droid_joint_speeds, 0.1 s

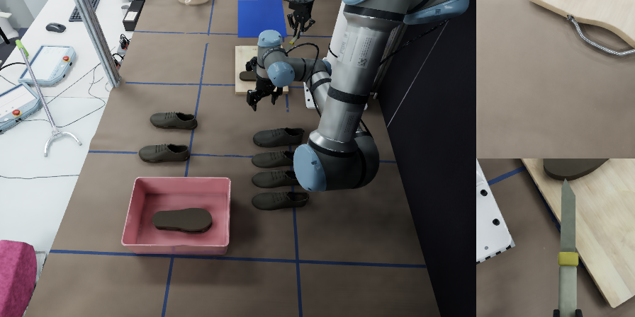R joints -1 -101 130 -62 81 28, 153 -252 100, 12 23 -97, 88 -47 0, 17. L joints -23 -110 -113 -90 -105 -10, 316 202 82, 1 2 -100, -89 -45 -2, 82. Camera 382 1123 1031, 2 -57 -82, -100 -3 -1

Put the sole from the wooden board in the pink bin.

[0.00, 0.00, 0.00, 0.00, 0.00, 0.00, 1.00, 0.04, -0.47, 0.42, 0.02, 0.01, -0.96, 0.06]
